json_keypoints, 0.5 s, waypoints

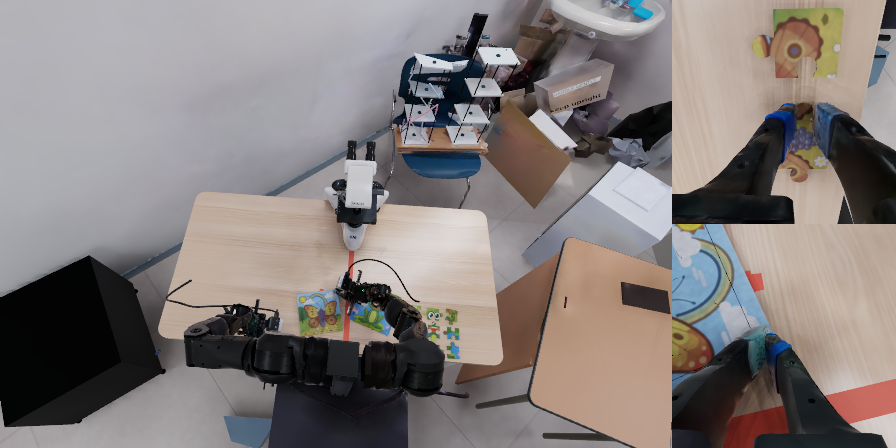R 296 44 16, 19 77 -61, 97 -23 2, 0. L 137 286 27, 0 -19 -98, -100 1 0, 11. Camera -101 25 1319, 46 3 -89, 7 -100 1
{"right": {"points": [273.4, -48.7, 89.0, 286.3, 45.8, 15.5, 305.8, 41.3, 15.9]}, "left": {"points": [137.0, 309.0, 145.0, 121.2, 286.5, 27.2, 152.0, 286.1, 27.2]}}

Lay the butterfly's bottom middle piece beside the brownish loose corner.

{"right": {"points": [274.2, -51.1, 89.1, 285.4, 42.8, 14.5, 305.2, 38.3, 14.5]}, "left": {"points": [136.3, 307.4, 138.2, 123.4, 282.9, 20.8, 147.9, 282.6, 20.7]}}
